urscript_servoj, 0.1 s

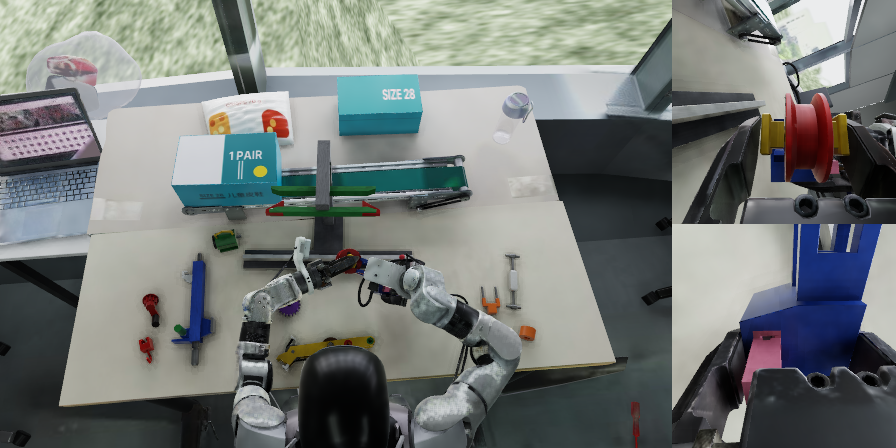R joints -63 -53 42 -19 21 70 45, 316 -104 69, 33 27 -90, 92 -33 24, 60. L joints -45 20 -3 23 -77 57 -16, 361 -19 104, 42 -90 -9, -35 -25 90, 50. Camera -30 8 1063, 45 0 -90, -3 -100 -2
servoj([-1.0944, -0.9308, 0.7255, -0.3369, 0.3601, 1.2226, 0.7780]) # right
rq_move(70) # right
servoj([-0.7863, 0.3566, -0.0550, 0.4083, -1.3450, 0.9883, -0.2824]) # left
rq_move(101) # left

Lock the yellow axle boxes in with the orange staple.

servoj([-1.0941, -0.9321, 0.7236, -0.3332, 0.3591, 1.2320, 0.7794]) # right
rq_move(193) # right
servoj([-0.7518, 0.3369, -0.0401, 0.3713, -1.3534, 0.9648, -0.2420]) # left
rq_move(234) # left
